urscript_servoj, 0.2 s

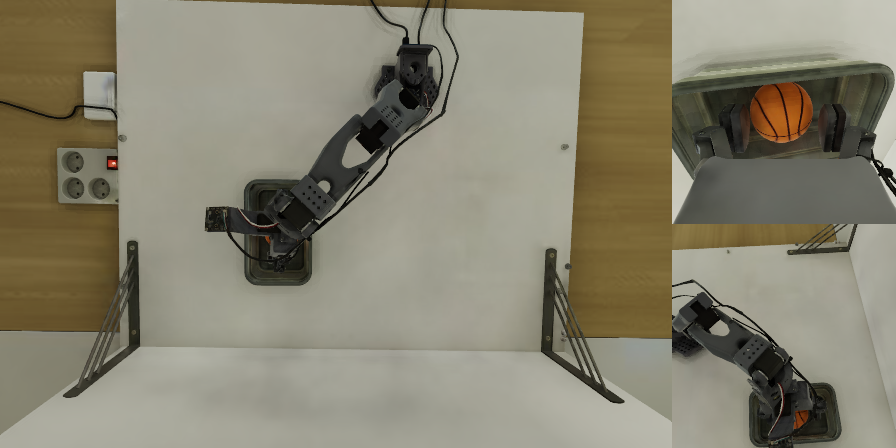R joints 43 36 -41 79 134, 222 -212 40, 21 -23 -95, 98 0 21, 66. Camera 163 -131 726, 6 2 -100, -2 100 2
servoj([0.7539, 0.6213, -0.7243, 1.3711, 2.3335])
rq_move(85)

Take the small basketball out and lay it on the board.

servoj([0.7479, 0.6683, -0.7253, 1.3659, 2.3315])
rq_move(84)
